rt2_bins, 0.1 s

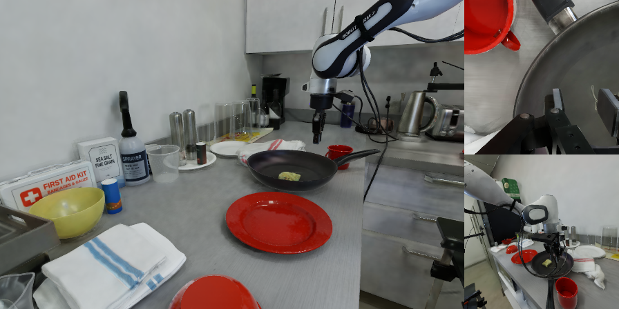R 574 -294 132, -1 0 -100, -1 100 0, 32. Camera 432 584 363, 47 -82 -32, -87 -49 -1

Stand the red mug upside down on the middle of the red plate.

0 123 118 129 129 128 127 158
